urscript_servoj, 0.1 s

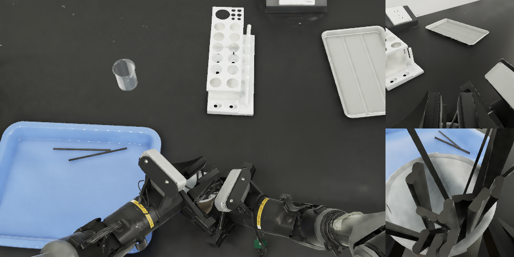R joints 31 119 -43 -44 -51 18, 311 22 44, 37 83 -41, 91 -41 -2, 54. L joints -36 96 -33 14 -41 -9, 322 14 142, 68 -67 -28, -70 -71 -1, 12. Camera 5 -3 862, 48 5 -87, 4 -100 -4
servoj([0.5352, 2.0699, -0.7433, -0.7651, -0.8830, 0.3169]) # right
rq_move(112) # right
servoj([-0.6308, 1.6780, -0.5727, 0.2367, -0.7141, -0.1638]) # left
rq_move(222) # left

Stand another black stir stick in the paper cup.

rq_move(114) # right
servoj([-0.6299, 1.6529, -0.5668, 0.2321, -0.6885, -0.1928]) # left
rq_move(208) # left
